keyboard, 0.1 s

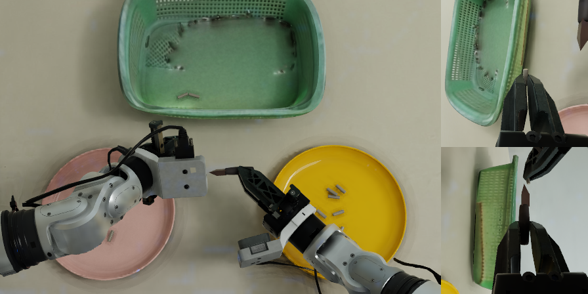R 32 828 220, -71 6 70, -1 -100 7, 11. L -51 816 262, 50 63 60, 7 66 -75, 4. Camera 927, 0 95 30, 100 0 0

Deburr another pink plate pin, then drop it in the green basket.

R> x11 L> a1 f2 w17 k3 q2 l2 x4
